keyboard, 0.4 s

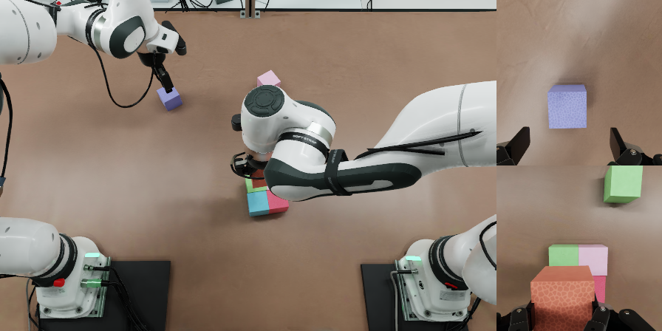R 33 833 305, 2 100 -1, 99 -2 17, 57. L -284 896 644, 2 100 -5, 53 -6 -85, 89. Camera 1022, 0 93 36, 100 0 0

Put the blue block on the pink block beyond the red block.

R> x40 L> a1 f5 w1
